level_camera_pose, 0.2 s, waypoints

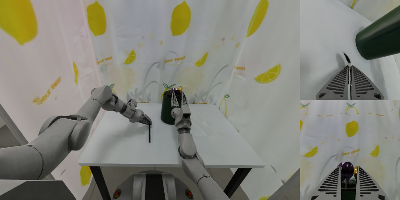R 177 347 676, 1 -40 92, 100 0 -1, 46. L 3 561 648, 65 70 29, 76 -62 -20, 5. Base. Camera 591, 0 50 86, 100 0 0
R544587419501460592600500499046 L501640412565570529576438480005 B500500500

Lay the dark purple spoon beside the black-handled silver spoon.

R544584419501459591600500499025 L500639411565570530576439479029 B499500500
